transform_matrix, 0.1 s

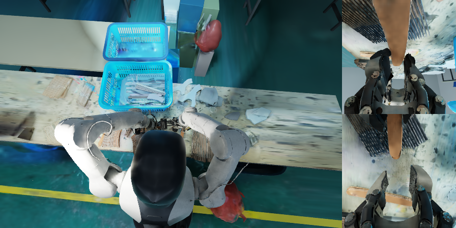R 353 -23 90, -3 50 -87, 99 13 4, 37. L 337 67 91, 7 -42 -91, 99 17 0, 21. Camera 77 -45 1072, 35 2 -94, 8 -100 1
right matrix: -0.136 0.990 -0.034 0.353 0.856 0.135 0.498 -0.023 0.498 0.038 -0.866 0.090; gripper: 0.037
left matrix: -0.158 0.985 0.070 0.337 0.892 0.172 -0.417 0.067 -0.423 -0.004 -0.906 0.091; gripper: 0.021

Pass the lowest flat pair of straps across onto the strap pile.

right matrix: -0.136 0.990 -0.035 0.351 0.856 0.135 0.499 -0.015 0.499 0.038 -0.866 0.089; gripper: 0.038
left matrix: -0.157 0.985 0.070 0.338 0.893 0.171 -0.416 0.067 -0.422 -0.003 -0.907 0.091; gripper: 0.006
